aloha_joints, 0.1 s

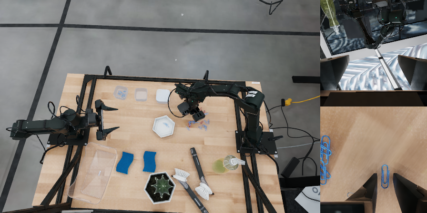R joints -30 116 71 -45 1 -60, 177 -155 12, 0 -1 -100, 86 50 0, 17. L joints 7 0 1 1 -3 10, 37 219 202, 17 -99 3, 97 17 17, 80. Camera -253 18 1052, 39 0 -92, 5 -100 2
[0.126, 0.005, 0.019, 0.022, -0.051, 0.170, 1.00, -0.516, 2.026, 1.242, -0.786, 0.017, -1.048, 0.22]

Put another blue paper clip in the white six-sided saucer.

[0.126, 0.005, 0.019, 0.022, -0.051, 0.170, 1.00, -0.514, 2.032, 1.241, -0.784, 0.020, -1.055, 0.21]
